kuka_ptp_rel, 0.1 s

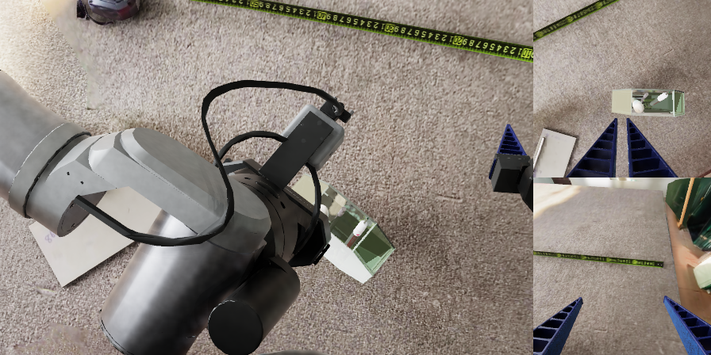R joints -10 -8 -6 -138 -14 86 -93, 440 -215 207, 81 13 -58, 17 -99 1, 103. L joints -83 53 -78 -141 49 83 2, 312 38 182, 46 -21 -86, -42 -91 0, 14. Camera 143 27 860, 26 7 -96, 24 -97 0

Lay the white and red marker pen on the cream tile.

L: PTP_REL {A1 -0.26, A2 -1.79, A3 -0.08, A4 0.85, A5 -0.25, A6 0.55, A7 -0.39}
L: GRIP(13.0)
